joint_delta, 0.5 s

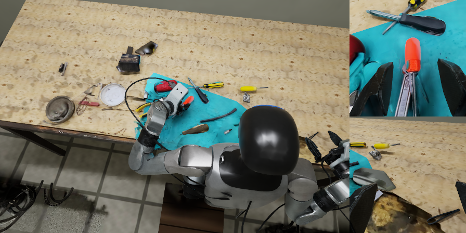R joints 18 -15 -71 -38 22 46 83, 161 -279 120, 88 39 -25, 39 -92 -7, 82. L joints 1 58 24 -37 -42 66 -36, 263 195 56, 61 -47 -64, -59 -80 2, 45. Camera -138 174 860, 38 5 -92, 14 -99 0

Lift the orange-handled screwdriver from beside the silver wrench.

L479491456518518485512491
